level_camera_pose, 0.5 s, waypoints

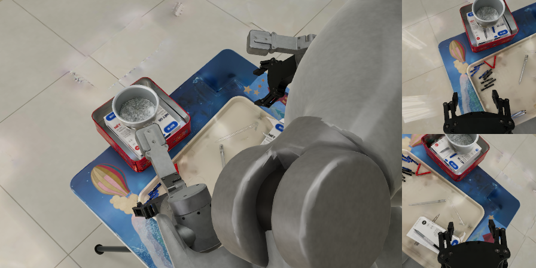R 139 824 605, -56 82 14, 0 -17 99, 70. L -80 811 325, -30 83 46, 88 5 48, 70. Camera 1003, 0 86 50, 100 0 0
R535706401444582514500483599070 L480703331470583546588505548070

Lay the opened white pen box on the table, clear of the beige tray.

R541717384472596500450485585070 L486710335487597523594504535070
